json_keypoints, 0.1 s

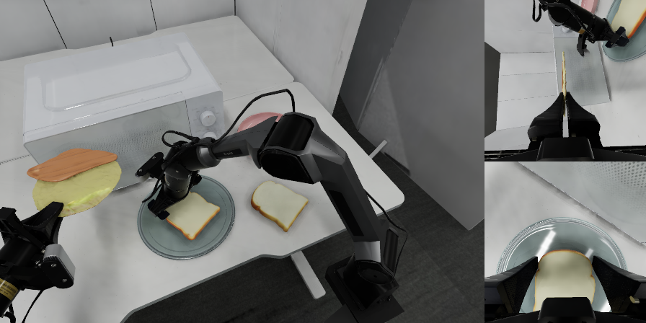R 366 6 27, 24 15 -96, 53 -85 0, 98. L 276 207 249, 84 -53 -14, -11 8 -99, 3. Camera -112 21 727, 58 -26 -77, -40 -92 0
{"right": {"points": [336.4, -11.7, 141.5, 334.0, 56.5, 26.4, 397.1, -43.7, 26.7]}, "left": {"points": [175.7, 271.1, 265.4, 274.8, 208.3, 237.6, 277.3, 206.4, 260.4]}}

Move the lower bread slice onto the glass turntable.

{"right": {"points": [336.6, -12.0, 148.3, 333.8, 56.9, 33.2, 397.7, -44.5, 33.4]}, "left": {"points": [175.8, 270.2, 265.4, 275.0, 207.2, 239.1, 277.2, 205.6, 258.9]}}
